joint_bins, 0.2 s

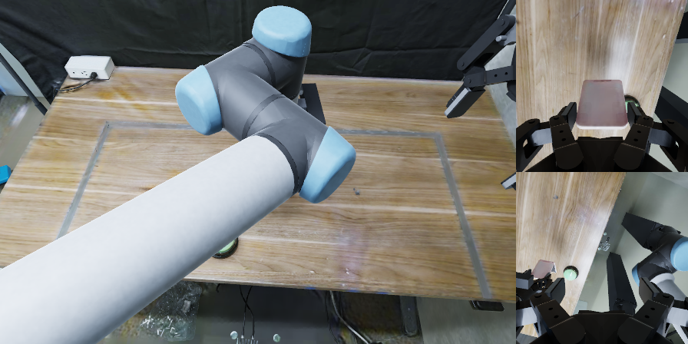R joints -207 -108 75 -50 -84 43, 315 -228 533, -5 15 -99, -94 -34 0, 85. L joints -223 -82 95 -101 -88 39, 483 -11 252, 0 5 -100, -99 -14 0, 59. Camera 104 -12 794, 54 3 -84, 5 -100 0

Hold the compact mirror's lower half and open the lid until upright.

127 128 127 129 129 126 254 128 128 128 128 128 128 141
